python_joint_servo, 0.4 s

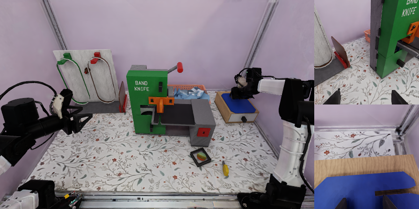R joints -6 122 93 -18 -6 -7, 562 -459 103, 70 1 -72, 3 -100 1, 44. L joints -4 36 32 -15 32 10, 252 293 252, 76 -59 -26, -62 -79 -1, 66. Camera -174 6 647, 77 1 -64, 0 -100 -1
right.servo_j([-0.107, 2.133, 1.616, -0.319, -0.108, -0.130])
right.gripper.move(0.044)
left.servo_j([-0.065, 0.624, 0.564, -0.268, 0.557, 0.173])
left.gripper.move(0.066)

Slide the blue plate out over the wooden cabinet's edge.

right.servo_j([-0.089, 2.329, 2.052, -0.666, -0.094, -0.147])
